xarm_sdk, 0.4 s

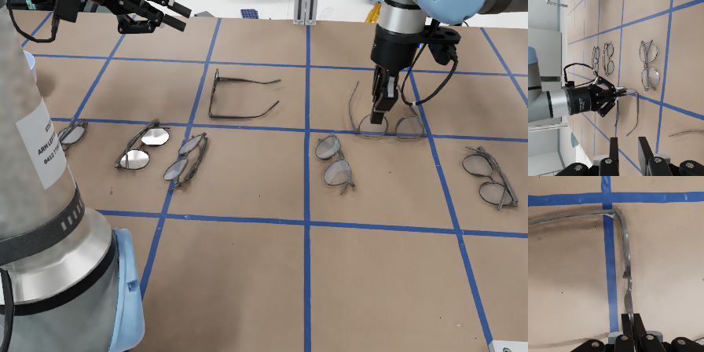R 544 -132 49, -13 4 -99, -99 3 13, 4. L 526 221 244, 1 -89 -45, -7 45 -89, 20. Camera -134 47 572, 69 4 -72, 6 -100 1
right.set_servo_cartesian([544.4, -131.5, 49.5, 172.6, 2.1, -92.1])
right.set_gripper_position(38)
left.set_servo_cartesian([525.7, 221.1, 244.2, -117.0, -3.2, -177.9])
left.set_gripper_position(190)

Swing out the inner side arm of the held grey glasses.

right.set_servo_cartesian([543.1, -131.0, 44.5, 172.2, 1.9, -92.1])
right.set_gripper_position(218)
left.set_servo_cartesian([526.6, 222.3, 244.0, -117.0, -3.3, -177.9])
left.set_gripper_position(189)
